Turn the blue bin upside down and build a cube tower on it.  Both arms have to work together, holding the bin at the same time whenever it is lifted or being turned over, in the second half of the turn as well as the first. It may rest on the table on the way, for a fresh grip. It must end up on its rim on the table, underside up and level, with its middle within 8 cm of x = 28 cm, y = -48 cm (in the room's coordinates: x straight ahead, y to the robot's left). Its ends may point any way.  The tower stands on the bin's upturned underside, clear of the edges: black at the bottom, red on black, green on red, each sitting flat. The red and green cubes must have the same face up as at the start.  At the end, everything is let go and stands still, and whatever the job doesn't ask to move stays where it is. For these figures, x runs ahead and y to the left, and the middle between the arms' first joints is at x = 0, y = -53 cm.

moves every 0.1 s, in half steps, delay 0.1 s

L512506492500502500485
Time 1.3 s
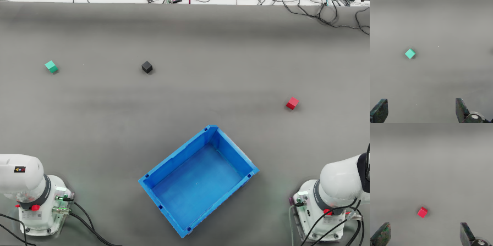C567 R625687436498600498600502497085e623631318 L357680440501600498600499498085e358630324

L523512485499504502485
L547524472496508502485
L566532459496512502500
L571530453497512503500
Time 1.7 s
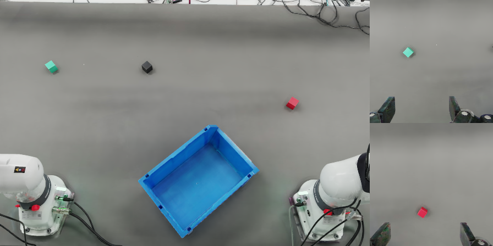C567 R625687436498600498600502497085e623631318 L361683439501600495600499496070e358630323

L572530445497512503500
L571528440498510506500
L571530437498510506500
L556524448500508506500
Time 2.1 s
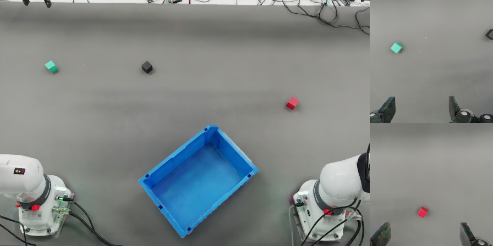C567 R625687436498600498600502497085e623631318 L374689432500600491599499488070e360629320

L556526448500508506500
L556526448500508506500
L563530443499510507500
L553524453500508506500
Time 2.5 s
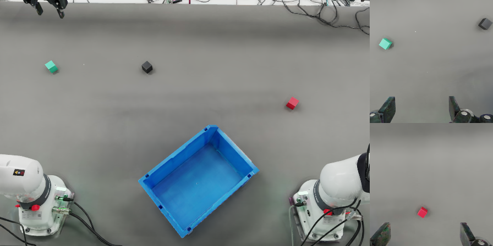C567 R625687436498600498600502497085e623631318 L383693425498599489598500482070e361628316

L555524452500508506500
L557524451500510506500
L565528447499510507500
L554522454500508506500
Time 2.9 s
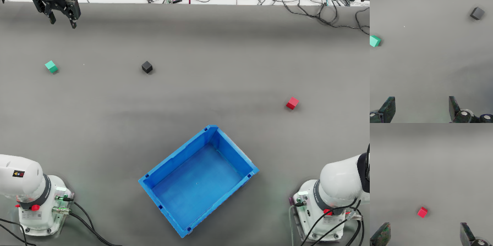C567 R625687436498600498600502497085e623631318 L393698419496599486597500476070e363627314

L557522454500508506500
L558522452500510506500
L564526449500510506500
L554520457502508504500
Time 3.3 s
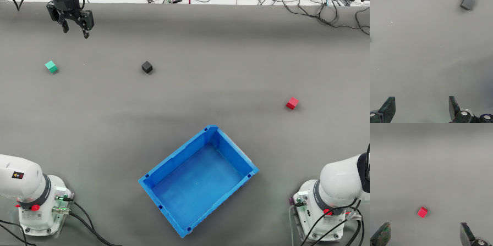C567 R625687436498600498600502497085e623631318 L402703413494598484596501471070e364627313

L557522454502508504500
L560522454502508504500
L566524449499510504500
L556520458500508503500
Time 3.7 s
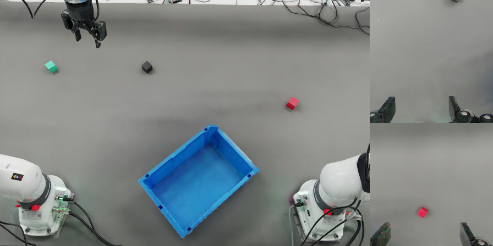C567 R625687436498600498600502497085e623631318 L412707407491598482594502465070e366627313

L560522459500508503500
L565524460499508502500
L574528455497510503500
L565526463497508503500
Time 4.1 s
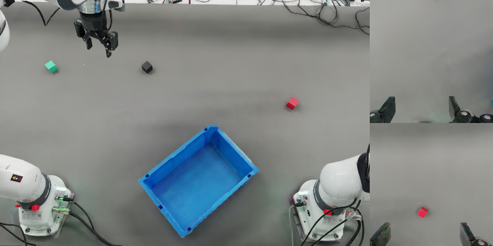C567 R625687436498600498600502497085e623631318 L421710401488598482591503460070e367627312

L569528464497508503500
L572530464496508502500
L579532462496510502500
L567526470496508502500
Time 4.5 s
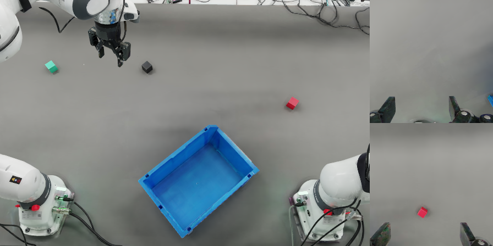C567 R625687436498600498600502497085e623631318 L430714394485597480589504454070e370628314

L573526469496508502500
L577524468496508502500
L585526467496510502500
L574520474497508500500
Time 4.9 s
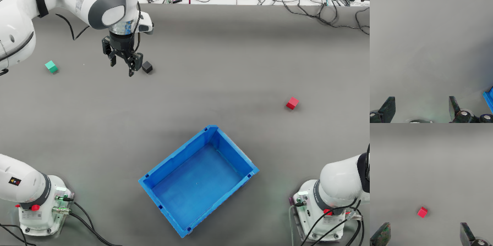C567 R625687436498600498600502497085e623631318 L440719388483596478586504449070e373629316

L576522472496508502500
L578524472497508503500
L584526468497510503500
L573520475497508503500
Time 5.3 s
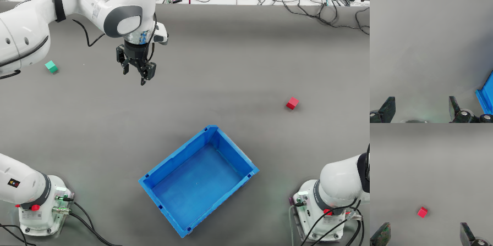C567 R625687436498600498600502497085e623631318 L450723382482595476583502445070e376631320

L573522475497510503500
L575522476499510504500
L580526473498512506500
L568520478499510507500
